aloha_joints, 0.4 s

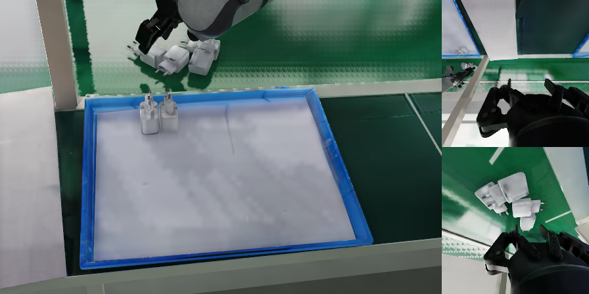R joints 0 49 26 -98 -29 165 -6, 675 -39 44, 29 30 -91, -72 69 0, 60. L joints 1 -64 7 -161 3 127 5, 352 435 404, 50 0 -87, 1 100 0, 88. Camera -241 30 706, 67 -17 -72, -16 -98 8
[0.026, -1.112, 0.127, -2.803, 0.051, 2.217, 0.086, 1.00, 0.006, 0.856, 0.454, -1.715, -0.504, 2.881, -0.107, 0.68]

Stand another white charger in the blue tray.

[0.026, -1.112, 0.127, -2.803, 0.051, 2.217, 0.086, 1.00, 0.018, 0.887, 0.442, -1.696, -0.506, 2.892, -0.121, 0.68]
